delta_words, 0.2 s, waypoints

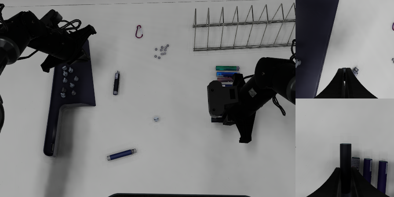R 131 810 308, -28 96 -3, 0 3 100, 12. L -226 778 481, 34 91 24, 82 -41 40, 2. Camera 863, -7 91 41, 100 8 0

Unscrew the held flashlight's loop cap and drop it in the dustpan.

R right 30 down 15 near 12 tipaway 1 cw 3 tipright 5 close 12 L left 46 down 15 away 23 tipaway 3 cw 17 tipleft 18 close 2
